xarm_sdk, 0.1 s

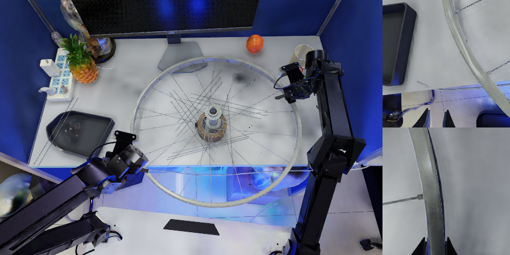R 531 -302 71, 26 13 -96, 44 -90 0, 13. L 217 248 134, 51 26 -82, -3 -95 -31, 11. Camera 12 -14 886, 40 7 -91, 11 -99 -2
right.set_servo_cartesian([531.0, -301.9, 70.8, -179.8, -16.6, 25.7])
right.set_gripper_position(123)
left.set_servo_cartesian([216.8, 248.1, 134.4, -159.0, -28.4, -12.0])
left.set_gripper_position(108)

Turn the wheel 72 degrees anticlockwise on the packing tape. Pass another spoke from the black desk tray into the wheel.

right.set_servo_cartesian([531.1, -301.9, 70.8, -179.8, -16.7, 25.8])
right.set_gripper_position(0)
left.set_servo_cartesian([216.1, 268.7, 132.2, -157.5, -28.0, -14.3])
left.set_gripper_position(103)
